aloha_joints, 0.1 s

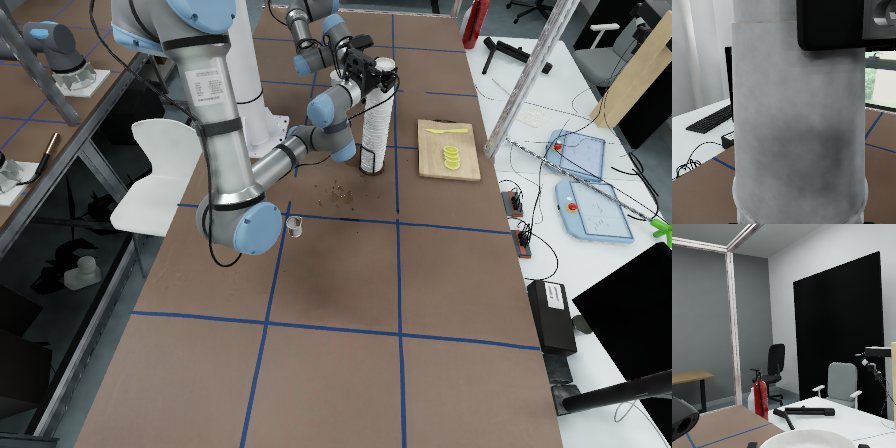R joints 36 -72 105 1 83 27, 498 -122 428, 58 81 -2, 81 -58 -8, 69. L joints -24 -134 -90 -154 -80 -22, 478 -113 304, 52 -77 -37, -83 -56 0, 82. Camera 409 -1123 1010, -3 57 -82, 100 7 2
[-0.422, -2.334, -1.567, -2.687, -1.398, -0.377, 0.93, 0.635, -1.262, 1.829, 0.025, 1.440, 0.477, 0.78]

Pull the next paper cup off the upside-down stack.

[-0.422, -2.339, -1.560, -2.691, -1.399, -0.378, 0.93, 0.636, -1.253, 1.822, 0.021, 1.440, 0.479, 0.79]
